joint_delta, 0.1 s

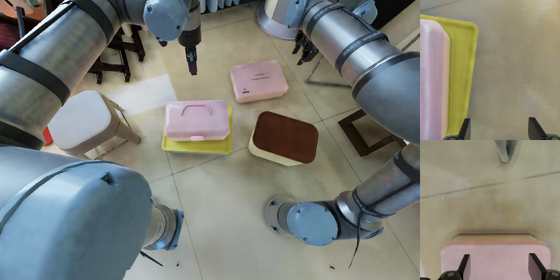R joints -86 -117 -80 -73 90 83, 676 -383 176, 0 0 -100, -98 -18 0, 63. L joints -99 -101 -88 -81 90 254, 537 78 268, 0 0 -100, 99 12 0, 63. Camera 79 7 766, 31 1 -95, 1 -100 0

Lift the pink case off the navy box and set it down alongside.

R500500500500500500501 L582654367475500606499
